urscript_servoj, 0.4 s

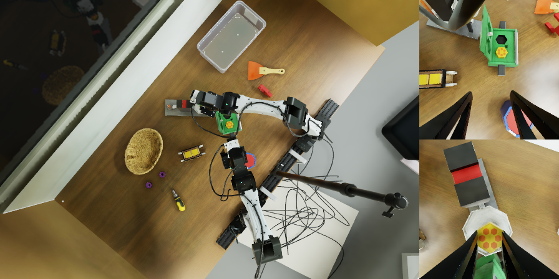R joints 27 127 108 -43 4 7, 487 -9 110, 42 15 -89, 34 -94 0, 33. L joints -35 70 45 -30 -1 0, 262 74 147, 47 -32 -82, -56 -83 0, 57. Camera 314 157 1424, 4 -5 -100, -77 -64 0
servoj([0.4629, 2.2237, 1.8842, -0.7579, 0.0624, 0.1134]) # right
rq_move(164) # right
servoj([-0.6051, 1.2260, 0.7840, -0.5297, -0.0131, -0.0017]) # left
rq_move(99) # left

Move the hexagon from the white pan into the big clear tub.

servoj([0.3649, 2.0778, 1.8906, -0.8485, 0.0440, 0.0799]) # right
rq_move(255) # right
rq_move(97) # left
